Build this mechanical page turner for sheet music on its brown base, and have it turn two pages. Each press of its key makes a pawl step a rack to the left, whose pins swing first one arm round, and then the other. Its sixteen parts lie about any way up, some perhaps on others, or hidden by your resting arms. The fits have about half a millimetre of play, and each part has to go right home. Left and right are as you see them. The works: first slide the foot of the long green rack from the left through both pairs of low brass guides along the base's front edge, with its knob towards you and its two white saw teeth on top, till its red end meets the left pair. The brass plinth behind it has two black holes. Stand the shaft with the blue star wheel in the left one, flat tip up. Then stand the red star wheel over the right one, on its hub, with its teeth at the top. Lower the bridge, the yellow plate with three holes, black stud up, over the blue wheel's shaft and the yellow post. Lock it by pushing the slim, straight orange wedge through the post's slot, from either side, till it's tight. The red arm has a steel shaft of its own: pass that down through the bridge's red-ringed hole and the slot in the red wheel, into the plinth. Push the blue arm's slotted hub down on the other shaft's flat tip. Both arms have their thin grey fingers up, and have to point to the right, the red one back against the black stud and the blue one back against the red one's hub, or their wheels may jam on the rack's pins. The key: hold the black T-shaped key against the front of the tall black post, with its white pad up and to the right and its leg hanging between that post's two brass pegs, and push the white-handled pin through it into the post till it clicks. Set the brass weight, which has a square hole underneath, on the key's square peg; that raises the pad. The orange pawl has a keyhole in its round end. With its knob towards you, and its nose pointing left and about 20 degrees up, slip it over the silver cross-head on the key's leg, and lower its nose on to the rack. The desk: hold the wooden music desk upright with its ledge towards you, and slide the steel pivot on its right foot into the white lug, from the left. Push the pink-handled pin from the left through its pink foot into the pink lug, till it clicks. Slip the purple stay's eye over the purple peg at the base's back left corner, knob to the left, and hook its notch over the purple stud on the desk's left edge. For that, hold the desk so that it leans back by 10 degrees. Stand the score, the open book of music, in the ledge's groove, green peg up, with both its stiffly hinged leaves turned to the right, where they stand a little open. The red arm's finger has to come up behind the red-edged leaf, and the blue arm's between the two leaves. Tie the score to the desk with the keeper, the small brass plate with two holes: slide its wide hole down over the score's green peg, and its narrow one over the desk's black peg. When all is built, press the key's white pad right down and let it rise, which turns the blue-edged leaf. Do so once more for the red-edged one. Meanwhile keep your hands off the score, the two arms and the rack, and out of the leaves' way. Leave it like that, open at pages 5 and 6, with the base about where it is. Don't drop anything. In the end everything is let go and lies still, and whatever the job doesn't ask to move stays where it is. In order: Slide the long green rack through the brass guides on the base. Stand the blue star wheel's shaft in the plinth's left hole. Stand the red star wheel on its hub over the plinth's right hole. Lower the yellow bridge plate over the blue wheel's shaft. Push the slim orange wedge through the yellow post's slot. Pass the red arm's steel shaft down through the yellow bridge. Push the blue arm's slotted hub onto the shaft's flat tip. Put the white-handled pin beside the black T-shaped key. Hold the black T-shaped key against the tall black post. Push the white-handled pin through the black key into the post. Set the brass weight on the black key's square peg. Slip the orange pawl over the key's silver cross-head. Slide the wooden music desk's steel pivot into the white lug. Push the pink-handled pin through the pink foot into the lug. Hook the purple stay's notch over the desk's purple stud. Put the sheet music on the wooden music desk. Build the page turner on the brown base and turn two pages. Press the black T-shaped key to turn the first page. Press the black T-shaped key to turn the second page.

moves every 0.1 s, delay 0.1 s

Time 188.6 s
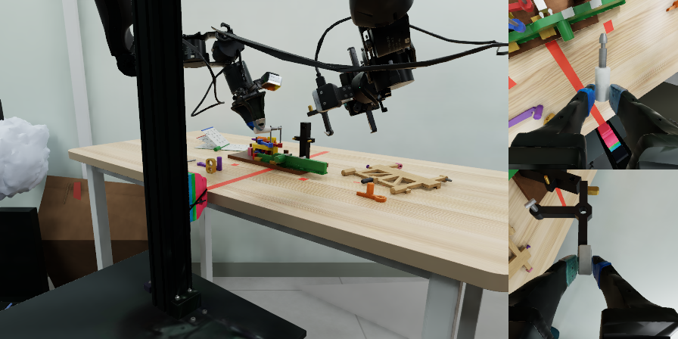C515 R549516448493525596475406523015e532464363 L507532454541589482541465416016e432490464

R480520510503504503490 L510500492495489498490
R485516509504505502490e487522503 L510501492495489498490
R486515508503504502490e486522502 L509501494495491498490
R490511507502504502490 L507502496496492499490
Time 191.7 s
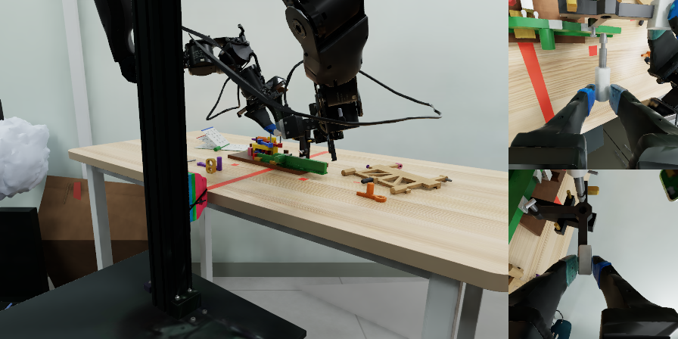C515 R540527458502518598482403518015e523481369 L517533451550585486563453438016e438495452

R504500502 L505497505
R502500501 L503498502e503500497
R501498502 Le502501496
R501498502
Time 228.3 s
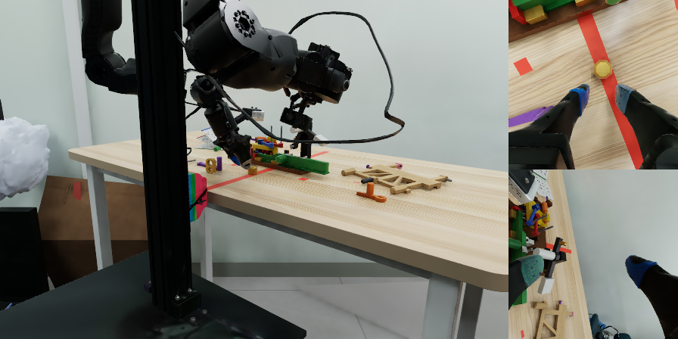C515 R527509449492510599536408512093e492490362 L496554458541588523545502411033e422496448

L504491505501517497500e493496510
L505490508501516496500
L504492510502517497500
L507490511503518496500
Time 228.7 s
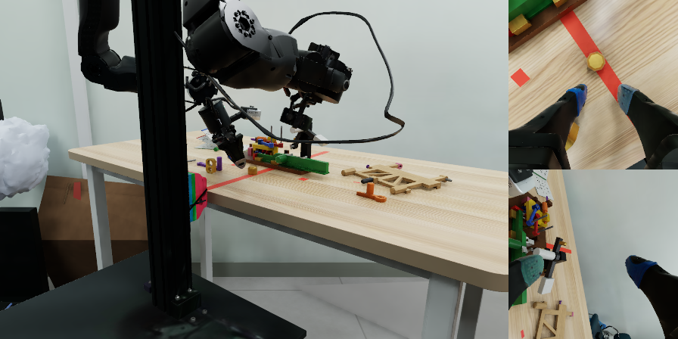C515 R527509449492510599536408512093e492490362 L494554458544589511524500403036e419495451

L508491510502518496500
L507493509501517497500
L507494510502517497500
L506496510502517497500
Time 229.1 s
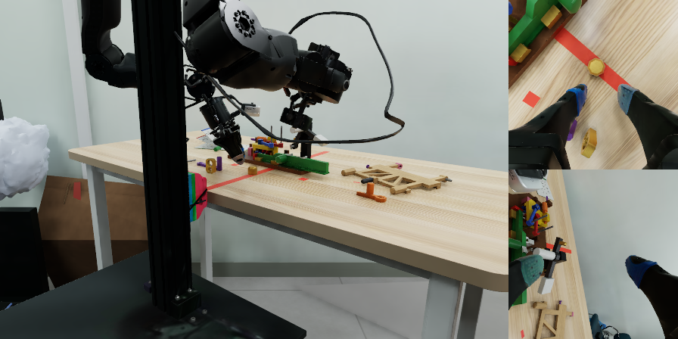C515 R527509449492510599536408512093e492490362 L495552460548588499498499400036e418492458

L506497507502517497500
L507497506502518497500
L507497505501511498500
L506496507502502498500
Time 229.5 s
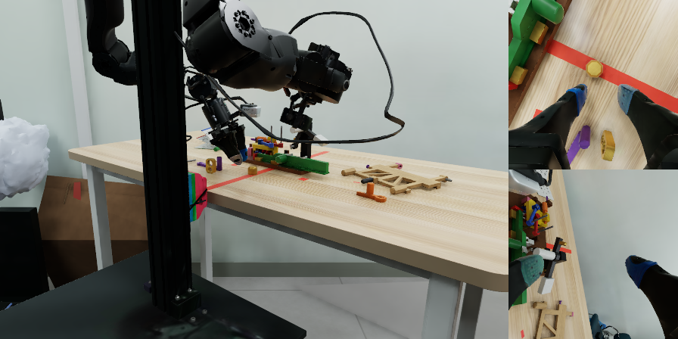C515 R527509449492510599536408512093e492490362 L495553461547587487474499404036e420490463

L506495504
L506495502
L506495503
L505495503
L505496502
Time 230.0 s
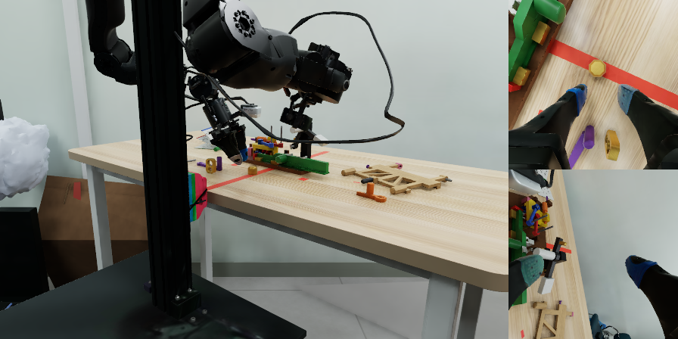C515 R527509449492510599536408512093e492490362 L496553461547587487474500403036e420490463

L503497502
L503498501
L502499500
hold
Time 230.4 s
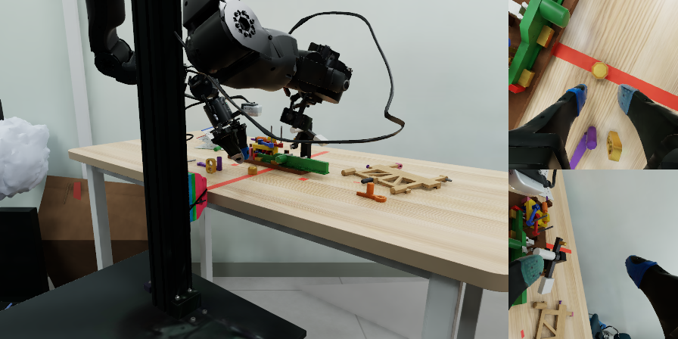C515 R527509449492510599536408512093e492490362 L496552462548587488474501403036e421490464

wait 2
L505503499499502500500
L509507499498504499500
L510508499499504499500
L504506500
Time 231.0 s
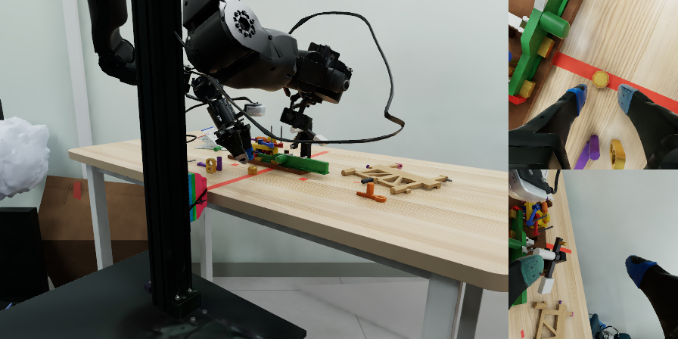C515 R527509449492510599536408512093e492490362 L499553462549586485471500404036e423490464

L503505498
L503506499
L503508498
L503508499
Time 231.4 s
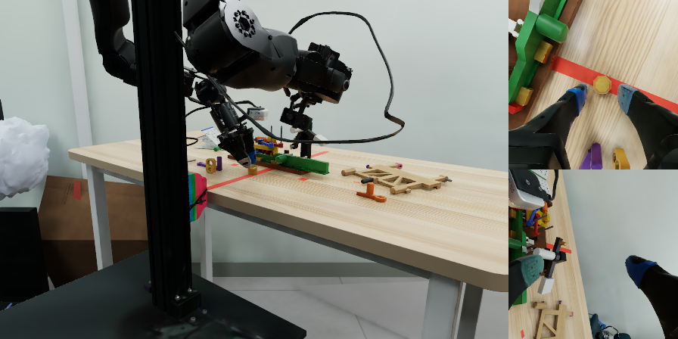C515 R527509449492510599536408512093e492490362 L501555461549586485470500405036e425491464

L503507498
L502505499
L500503499499501501464
L499501500499501501464
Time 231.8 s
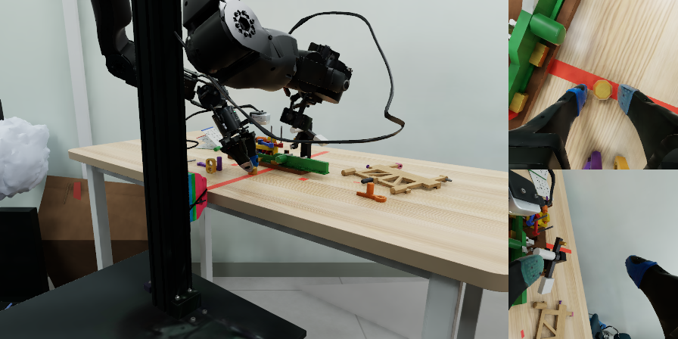C515 R527509449492510599536408512093e492490362 L502557461549586484469500405022e427491463

L500500500500500500479
L500501500500500500479
L500501499499500500479
hold
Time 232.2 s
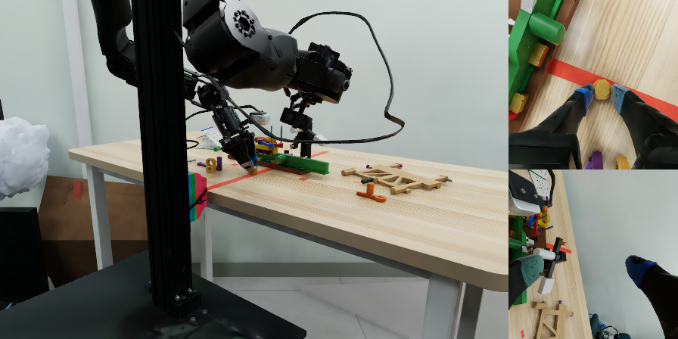C515 R527509449492510599536408512093e492490362 L502557461549586484469500405022e427491463

hold
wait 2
R501497494499503498500 L499486501
R502493487498506496500 L498471502
R501495490498504498500 L501475502
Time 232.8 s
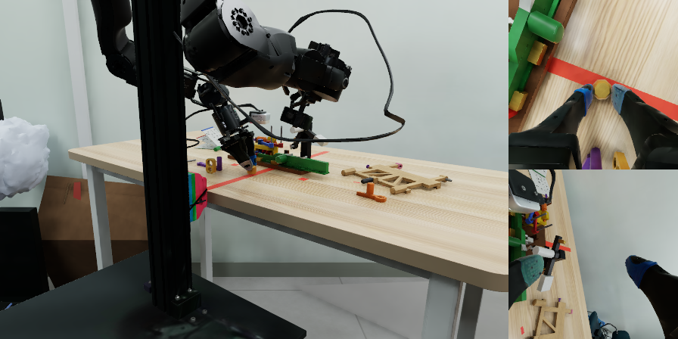C515 R527508448495511599535407512093e491490361 L501555461547587484469499405022e427491464

R501496491499503498500 L505474502502499499490
R503495489498505497500 L505468503502497501490
R502494486498506497500 L511459504502496499490
R501495492499503498500 L508473505502498498490
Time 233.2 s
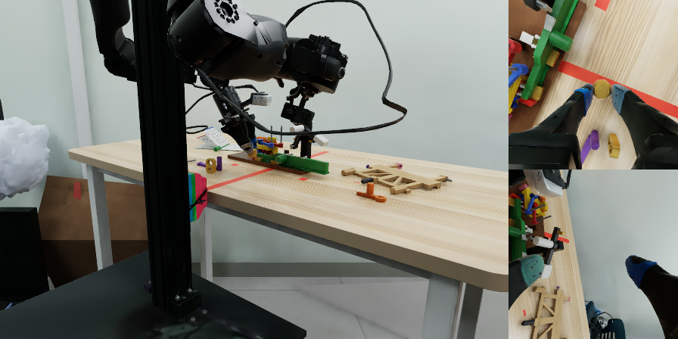C515 R528505443503514599533406512093e486487357 L502542461546588486472500404022e426489465

R502497490498505496500 L511475504503497499490
R504496485497509494500 L513471505504494502490
R503497481496510494500 L521461505505493500490
R502497488498506496500 L515474502503496499490
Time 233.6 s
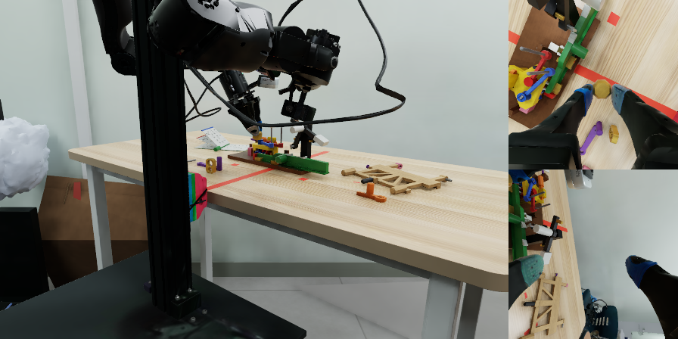C515 R529504438512517598529405513093e482484354 L506534463544589493478504403022e429489466

R502503493498506496500 L518479502503496500490
R503509494497509494500 L523478504504493502490
R502512492496511494500 L532471505505493500490
R500507496498506497500 L518483504503496500490
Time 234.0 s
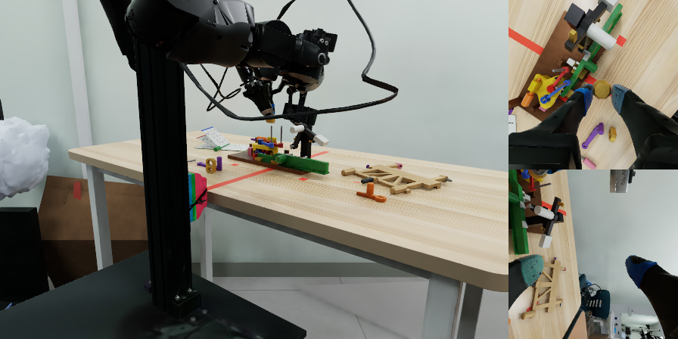C515 R531506434525520595522404515093e476483353 L514524464544590501485508401022e439487467

R499515502498506496500 L520490505504494502490e524486507
R500526506496510493500 L527491507506491504490e534481506
R499529507497510496500e500503503 L532487505506493502490
R499528511498508496500e509505502 L522495505505494502490
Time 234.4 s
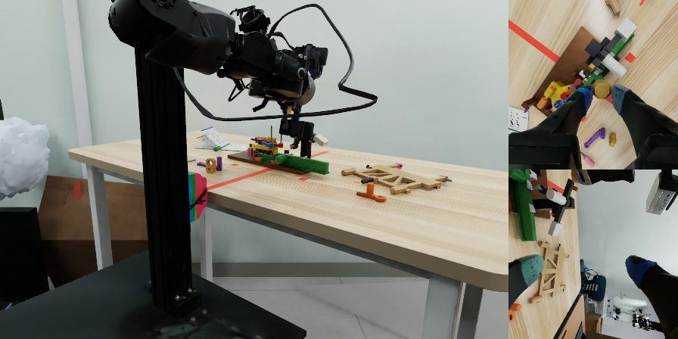C515 R531514434538523590517403517093e471483356 L524519466541591510494514401022e450483468

R498532513497507495500 L513503507504494503490
R497530513498506496500 L511504506503494503490e515485504
R498521510499504498500e510507506 L509501504503496501490e511484508
R499517508499504498500e515505501 L505498505503499500490
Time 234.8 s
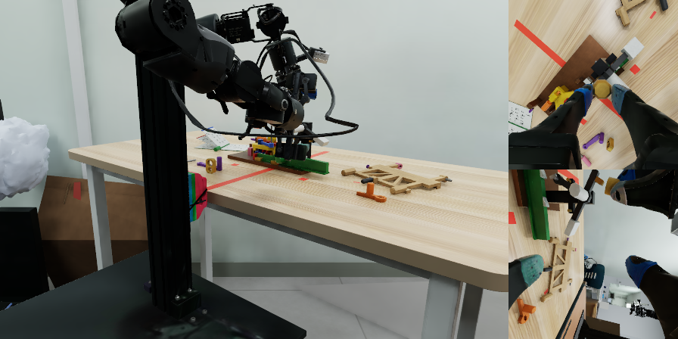C515 R531526438550523584513403519093e474486360 L530520468536591519502519402022e458478467

R499515508499502498500 L501499502
R498514508499502499500
R500511506499502498500
R498507506e514502499 Le501492507
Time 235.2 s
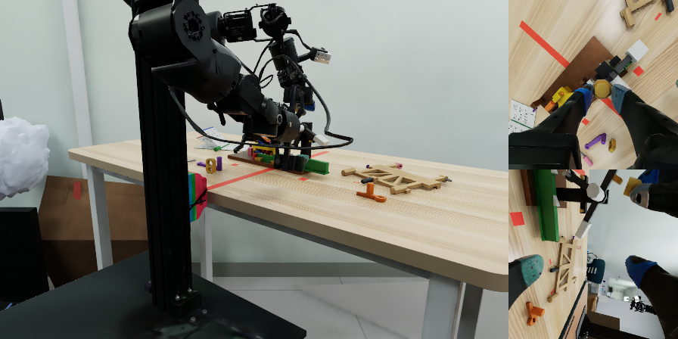C515 R531532441553524581511403521093e477488361 L530520469536591519502520402022e459476469

R499506504500501499500e519501495 Le501491508
R499506504 L500498504
R498507505500501499500
R500506504
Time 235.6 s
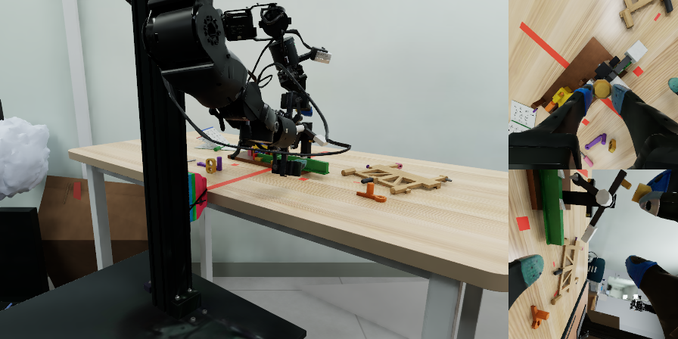C515 R531534441555523580510403522093e482489361 L530520468536591519502520402022e459474470

R499506505500501499500e515502501
R499504504e519501498
R499502503
hold
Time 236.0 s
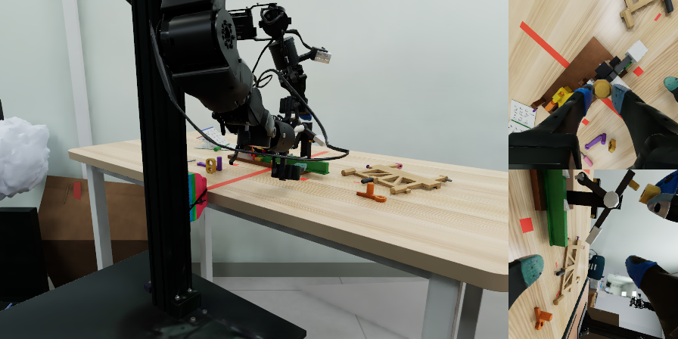C515 R531536443556523579509403522093e485490362 L530520468536591519502520402022e459474470

hold
hold
L497506501499501500490
L494511501499503500490
L491511504496502498490
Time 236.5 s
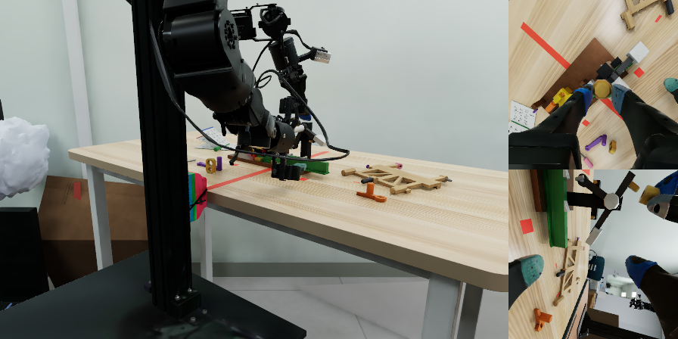C515 R531536443556523580509403522093e485490362 L530521470537591519502520402022e457475471

L491510502492501494490
L492507503490500490490
L494505502488500488490
L495505501487501488490
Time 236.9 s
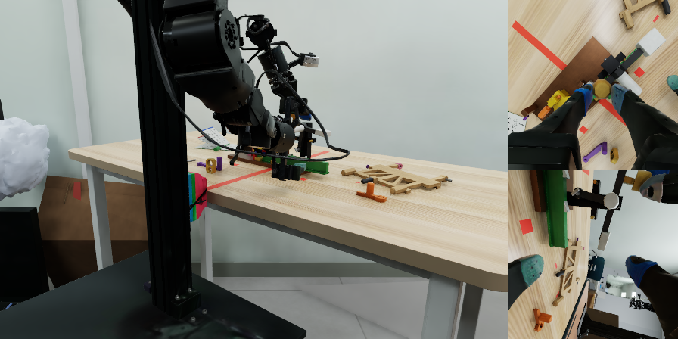C515 R531536443556523580509403522093e485490362 L528523472546588509502510400022e450478473

L495506501487500488490
L494506501487500488490
L494507500487500488490
L496505500492500493490
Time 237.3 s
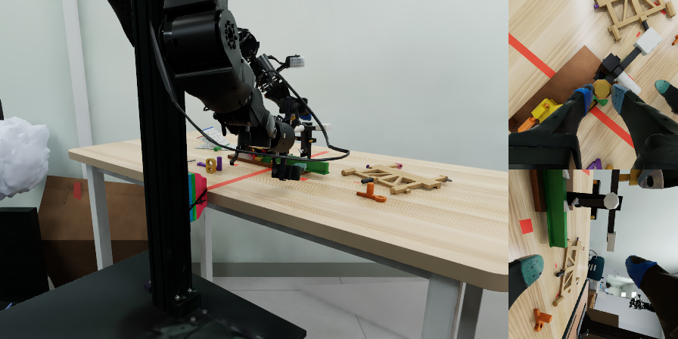C515 R531536443556523580509403522093e485490362 L526525472564577492501489401022e440482474

L497506500492500493490
L498505500489500490490
L494508503492499494490
L495508503492499494490
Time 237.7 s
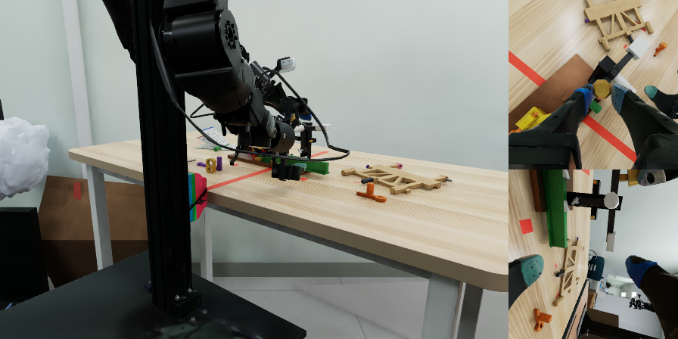C515 R531536443556523580509403522093e485490362 L525527473571568484499479402022e436484473

L498505500489500490490
L496507501492499494490
L495507502497499499490
L499502499
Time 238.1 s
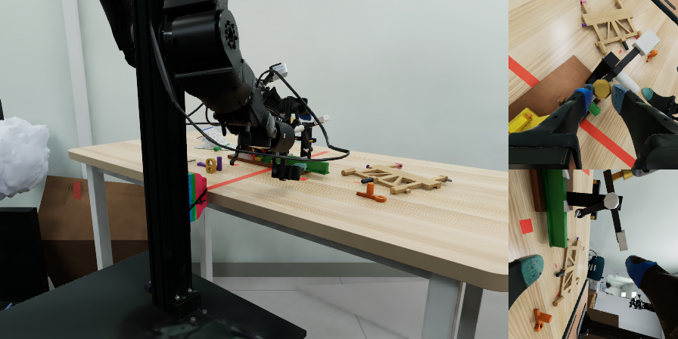C515 R531536443556523580509403522093e485490362 L525528473577560479497470405022e433485472

hold
hold
L499501498
hold
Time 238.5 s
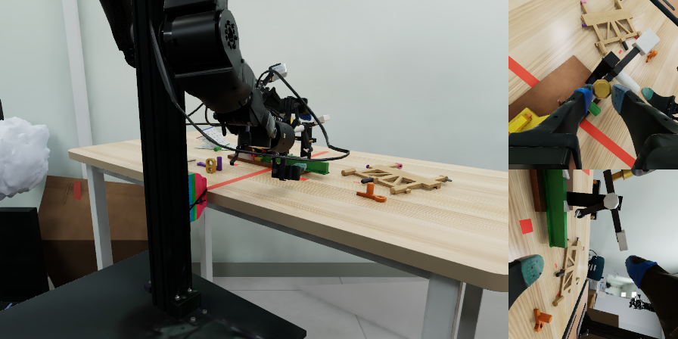C515 R531536443556523580509403522093e485490362 L525528473578559478496470405022e433485472

hold
hold
hold
L502498500500501499490
L504496500499501498490
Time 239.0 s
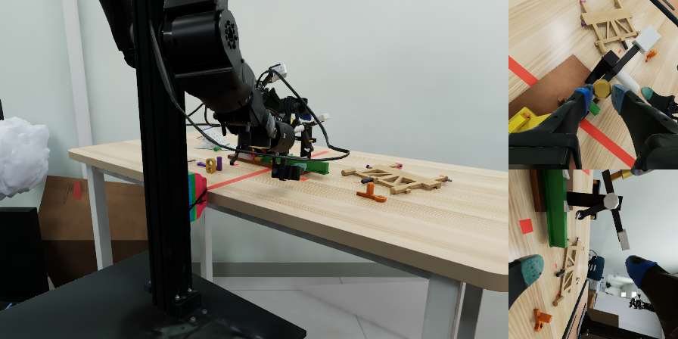C515 R531536443556523580509403522093e485490362 L525528473578559477496469405022e433485472

L504497501
L503498500
L502498500
L502498501
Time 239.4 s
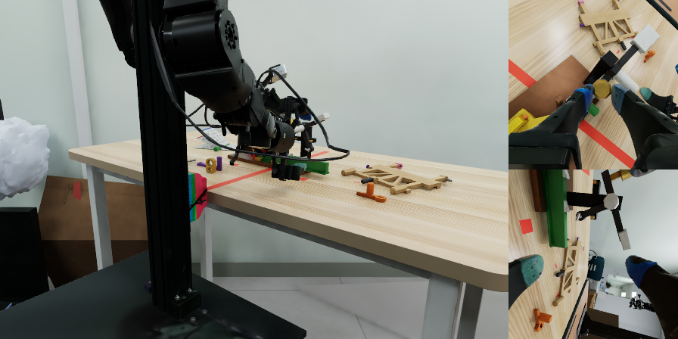C515 R531536443556523580509403522093e485490362 L525528472578558477495468405022e434485472

L502498501
L502497500
L502497500
hold
hold
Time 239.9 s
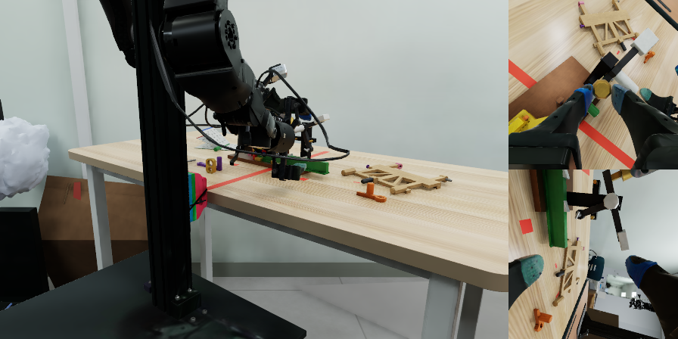C515 R531536443556523580509403522093e485490362 L525528473578558477495469405022e434485472

hold
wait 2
L500502500501501500490
L499503499501502501490
L499504498
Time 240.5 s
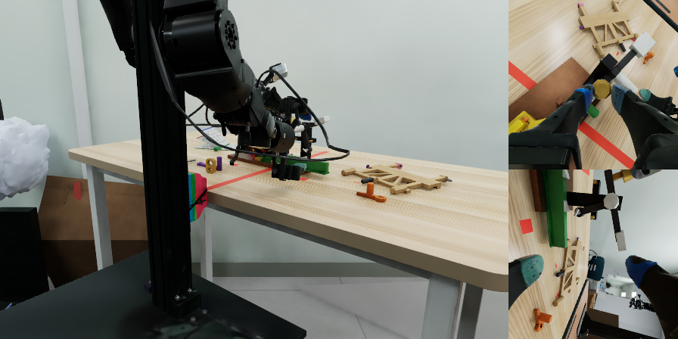C515 R531536443556523580509403522093e485490362 L526527473578558476494469405022e434485472

L500505499
L497506499
L494506499
L496504498
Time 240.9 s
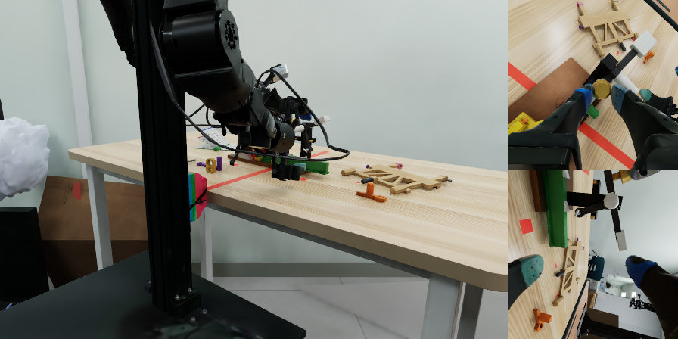C515 R531536443556523580509403522093e485490362 L526528473578558476494469405022e435485472

L498503498
L501502498
L501502500
L499504500
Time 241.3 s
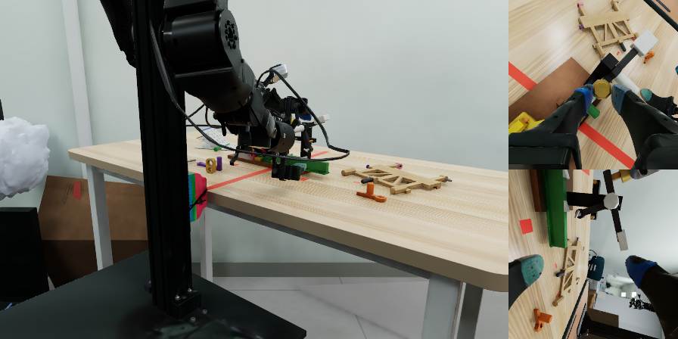C515 R531536443556523580509403522093e485490362 L526528472578557476494469405022e434485472

L495504503
L495504501
L495505499
L498504498
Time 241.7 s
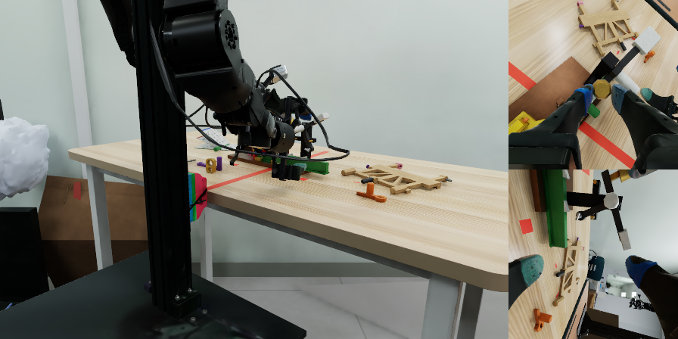C515 R531536443556523580509403522093e485490362 L526528473578558476494469405022e434485472

L500504499
L499504498
L499503498
L499503499
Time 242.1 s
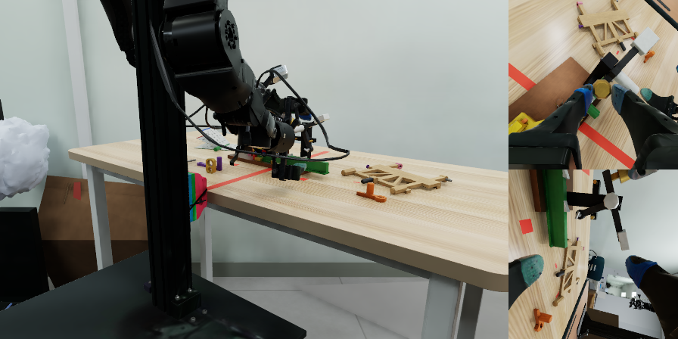C515 R531536443556523580509403521093e485490362 L526529472578558476494469405022e435485471

L499503499
L498503499
L499502499
L499502500
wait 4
L500502499
L501503499
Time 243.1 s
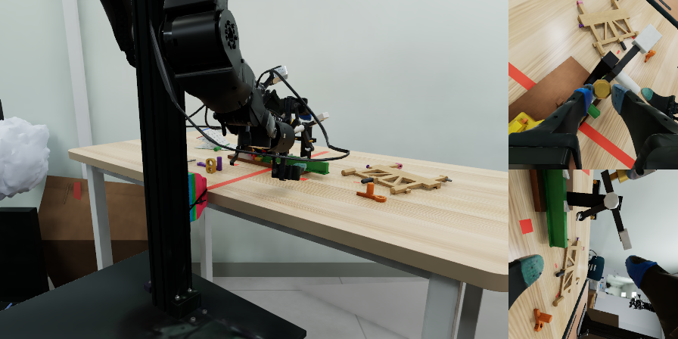C515 R531536443556523580509403521093e485490362 L526529472578558476494469405022e435485471

L502505498
L502506497
L501505498
L501505498
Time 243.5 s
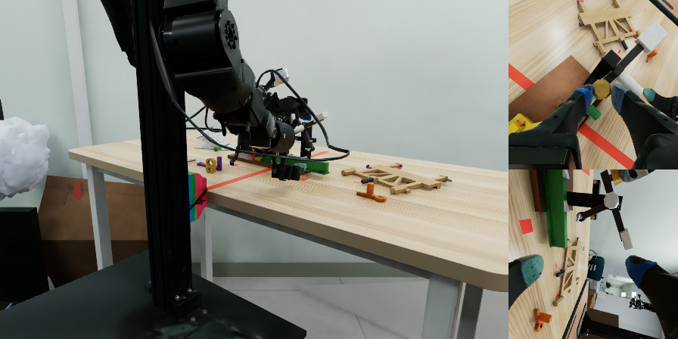C515 R531536443556523580509403521093e485490362 L526531472578558476494469405022e436485471

L501505498
L500504498
L500500500500500500490
L500500500
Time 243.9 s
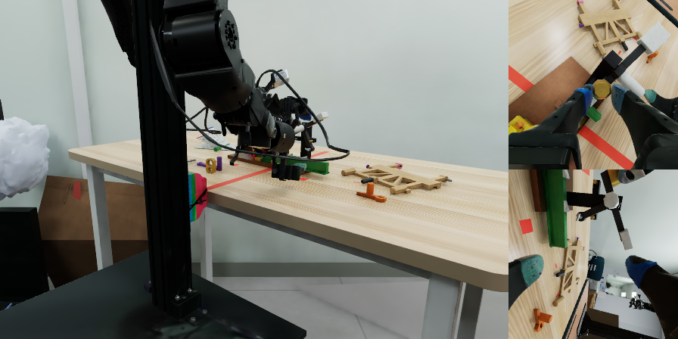C515 R531536443556523580509403521093e485490362 L527531472579557476494469405022e436486471

hold
hold
L500501500500500500514
L500501500500500500506
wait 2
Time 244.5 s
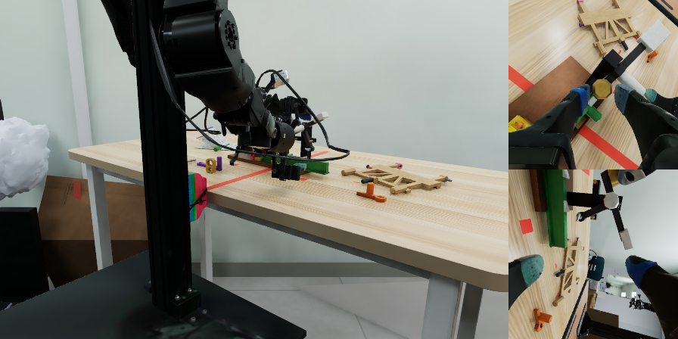C515 R531536443556523580509403521093e485490362 L527532472579557476494469405029e436486470

hold
hold
hold
R506502495496505507460 L495496502
R512505490493509513460 L490493503
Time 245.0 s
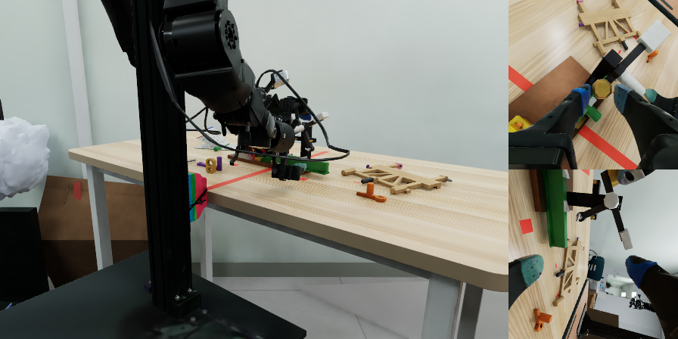C515 R531537443556525579511403523086e485490362 L526532472579557476494469405028e435485471

R516502488493510514460 L485490505
R516504486492510514468e509496493 L484486506
R517504486492510514480e511497494 L490490505
R516504487492509514493 L497495502
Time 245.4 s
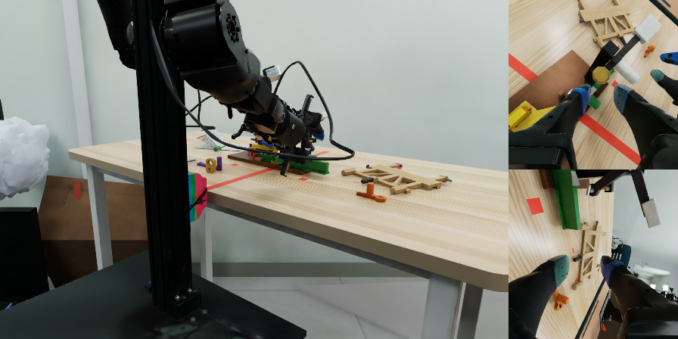C515 R537540436559549564538413532029e487489360 L521528474578558477494470405028e430485472

R517503488493510514500
R520502487493510513500
R520503487493510514500
R520503486493511514500
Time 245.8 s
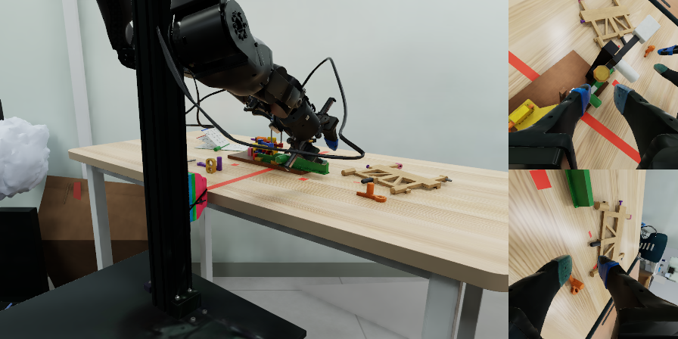C515 R542543432555566552558426534028e489489361 L521528474578558476493470405028e429485472

R520502486493511513500
R519503487493510514500
R517503489493510515500e519504513
R516504489493511515500e526501511
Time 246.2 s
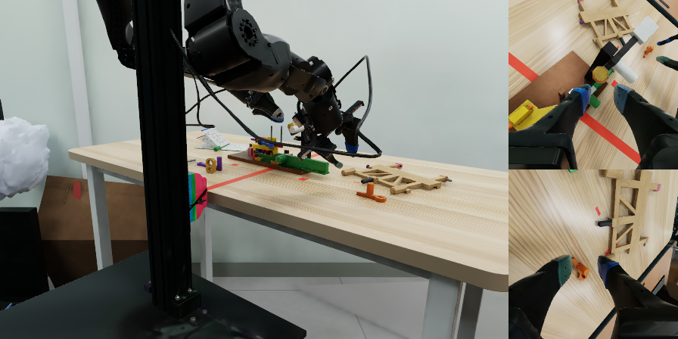C515 R549544426545582536577444531028e494491365 L521528473578557476493469405028e429485472

R517504488491510513500
R515504489492509513500
R509502494495505508500
R508503494494505507500
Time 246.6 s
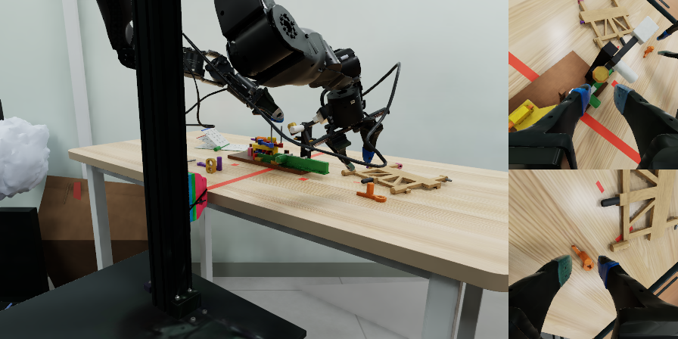C515 R555545422533592522590463524028e505490368 L521528473578557476493469405028e429485472

R504505494494506510500e524492505
R508502494495505508500
R508502494494506508500
R504503496494507511500
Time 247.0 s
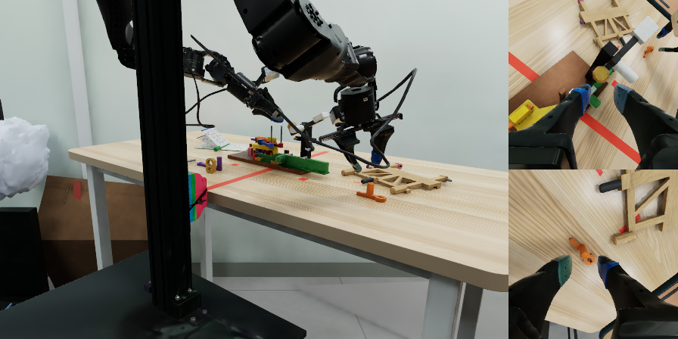C515 R557547419522597512595476518028e513488370 L521528474578557476493469405028e429485472

R506502496495506510500e521490510
R506502495493507511500
R504504494491509513500
R503502499495506508500
